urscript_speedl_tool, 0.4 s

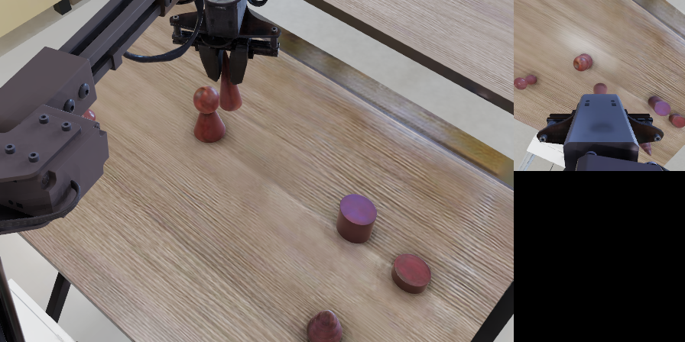R -30 426 431, 0 100 5, 98 1 -18, 11. Camera 586, 0 81 58, 100 0 0

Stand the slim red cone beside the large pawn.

speedl(in_tool([0.076, -0.092, 0.001, 0.02, -0.04, -0.14]), a=5)
rq_move(255)
